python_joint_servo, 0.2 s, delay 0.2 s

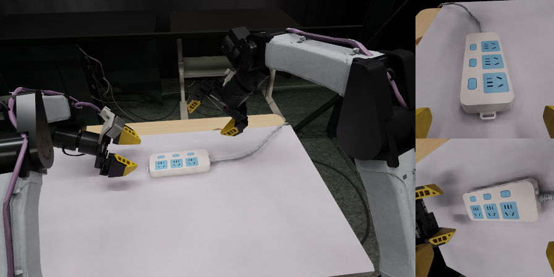R joints 22 125 118 -58 -27 44, 447 -15 157, 17 56 -81, -22 -78 -58, 93. L joints 7 143 113 -79 66 111, 443 184 69, -2 -93 -37, -100 2 0, 94. Camera -106 51 550, 77 -9 -63, -11 -99 0
right.servo_j([0.389, 2.189, 2.061, -1.015, -0.469, 0.773])
right.gripper.move(0.093)
left.servo_j([0.126, 2.504, 1.978, -1.383, 1.160, 1.934])
left.gripper.move(0.094)

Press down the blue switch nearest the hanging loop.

finish()
